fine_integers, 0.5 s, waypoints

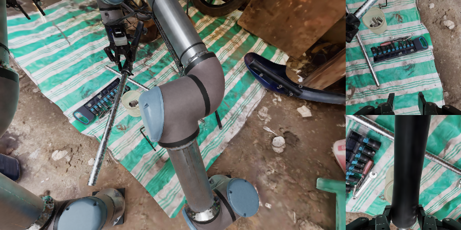R 560 140 261, -45 -5 -89, -18 -97 15, 44. L 640 400 451, 1 1 -100, -50 86 0, 40. Camera 82 11 766, 41 -11 -91, -11 -99 7
56044,13988,26139,29416,-3220,-6952,4378,63961,39964,45086,-8182,30250,93,4044

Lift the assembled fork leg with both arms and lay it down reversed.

63959,2300,19244,28820,6498,-4216,399,63965,39964,45094,-8164,30243,92,4017
